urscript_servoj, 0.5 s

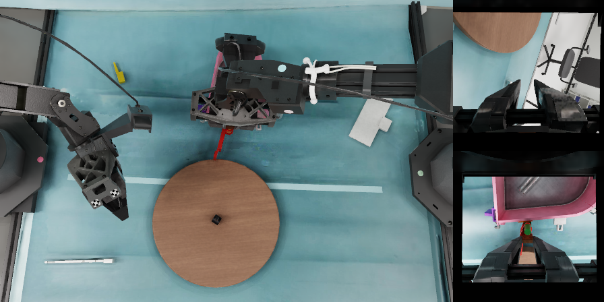R joints -9 30 -7 -2 67 84, 87 3 68, 4 2 -100, -5 -100 -2, 17. L joints 11 -17 56 -67 51 27, -96 184 127, -65 -42 -64, -57 -29 77, 22. Camera -184 37 815, 27 -3 -96, 2 -100 4
servoj([-0.1509, 0.5212, -0.1284, -0.0416, 1.1640, 1.4689]) # right
rq_move(187) # right
servoj([0.1938, -0.3009, 0.9823, -1.1703, 0.8860, 0.4765]) # left
rq_move(170) # left

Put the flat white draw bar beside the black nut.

rq_move(255) # right
servoj([0.1966, -0.2845, 0.9385, -1.0618, 0.9834, 0.7760]) # left
rq_move(174) # left
